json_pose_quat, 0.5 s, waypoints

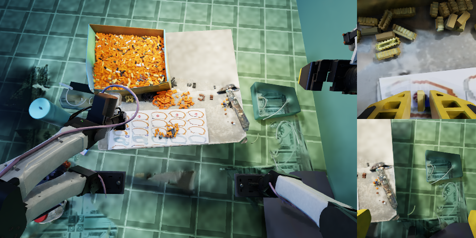R 278 -352 317, 49 -1 -87, -1 -100 0, 94. L 250 248 19, 43 0 -90, -1 -100 0, 18. Camera 60 -4 725, 25 2 -97, 2 -100 -1
{"right": {"position": [0.278, -0.352, 0.317], "rotation": [0.002, 0.967, -0.004, 0.254], "gripper": 0.094}, "left": {"position": [0.250, 0.248, 0.019], "rotation": [0.002, -0.975, 0.004, -0.221], "gripper": 0.018}}

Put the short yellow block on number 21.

{"left": {"position": [0.273, 0.214, 0.050], "rotation": [0.038, -0.960, -0.125, -0.246], "gripper": 0.019}}
